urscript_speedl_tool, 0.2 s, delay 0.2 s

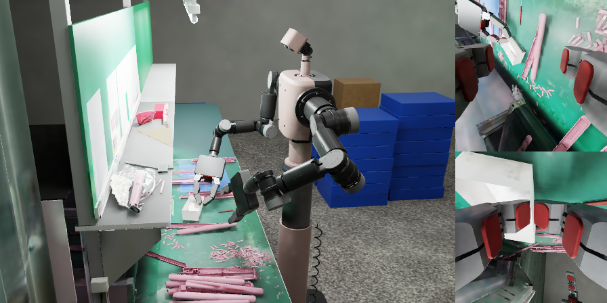R -130 994 1953, -19 67 -72, 98 10 -17, 9. L 4 826 1606, -28 64 72, 23 77 -59, 106. Camera 1027, 0 34 94, 100 0 0

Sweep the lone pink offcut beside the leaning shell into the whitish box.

speedl(in_tool([0.007, 0.001, 0.011, 0.00, 0.00, 0.00]), a=5) # right
rq_move(234) # right
speedl(in_tool([0.000, 0.000, 0.000, 0.00, 0.00, 0.00]), a=5) # left
rq_move(0) # left
